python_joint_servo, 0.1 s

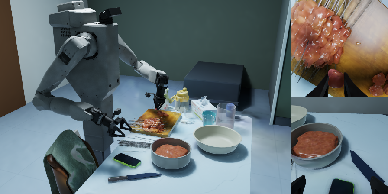R joints 41 -5 -18 129 -10 -20 11, 381 -349 189, 94 -1 -34, -1 -100 2, 89. L joints 20 47 -45 -115 -32 -8 90, 397 154 141, -13 -16 -98, -56 82 -6, 21. Camera 976 -1648 915, -33 88 -34, 94 35 0
right.servo_j([0.709, -0.082, -0.317, 2.250, -0.181, -0.347, 0.186])
right.gripper.move(0.089)
left.servo_j([0.352, 0.829, -0.783, -2.006, -0.554, -0.139, 1.578])
left.gripper.move(0.021)

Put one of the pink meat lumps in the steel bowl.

right.servo_j([0.711, -0.081, -0.314, 2.245, -0.181, -0.341, 0.187])
left.servo_j([0.481, 0.621, -0.856, -1.858, -0.555, 0.053, 1.595])
left.gripper.move(0.017)
